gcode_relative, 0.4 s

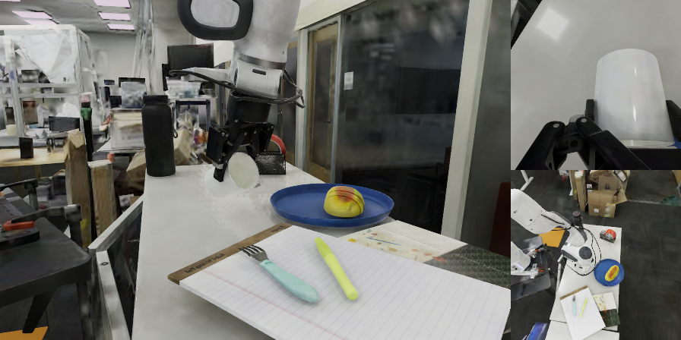R 458 -203 87, -1 32 -95, 100 6 1, 70. Camera 34 -698 238, 68 70 -22, 72 -70 0

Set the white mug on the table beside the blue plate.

G91 G1 X-29.5 Y-14.8 Z-14.0 A13.9 B1.5 C-1.1 S29.8
